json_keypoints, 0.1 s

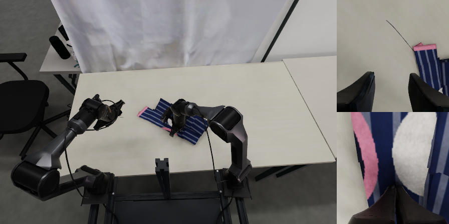R 261 -75 21, -2 -2 -100, 83 -56 -1, 0. L 253 227 199, 37 -3 -93, 63 -73 28, 40. Camera -175 -18 939, 51 0 -86, -4 -100 -2
{"right": {"points": [264.0, -72.6, 140.7, 253.1, -69.5, 20.8, 269.6, -80.8, 20.7]}, "left": {"points": [209.1, 231.1, 311.0, 272.0, 205.2, 207.7, 234.2, 248.7, 191.2]}}

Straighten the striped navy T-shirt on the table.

{"right": {"points": [247.0, -54.8, 141.5, 236.1, -51.1, 21.6, 252.1, -63.1, 21.4]}, "left": {"points": [209.0, 231.2, 311.0, 272.0, 205.3, 207.7, 234.2, 248.8, 191.2]}}
